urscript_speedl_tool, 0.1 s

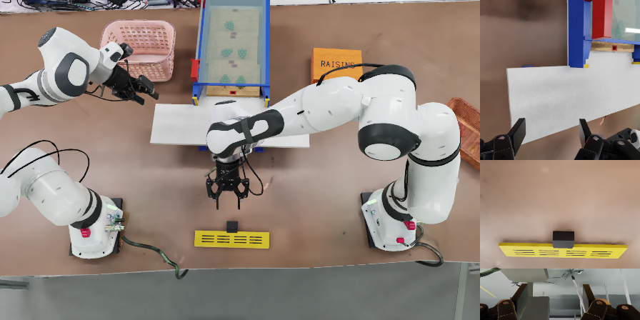R -54 1143 296, 0 69 -73, 100 1 0, 66. L -315 1000 627, 53 85 -2, 85 -53 -3, 66. Camera 1267, -1 93 38, 100 1 0

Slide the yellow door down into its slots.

speedl(in_tool([-0.001, 0.009, 0.004, -0.03, 0.02, -0.01]), a=5) # right
rq_move(64) # right
speedl(in_tool([0.000, 0.000, 0.000, 0.00, 0.00, 0.00]), a=5) # left
rq_move(65) # left
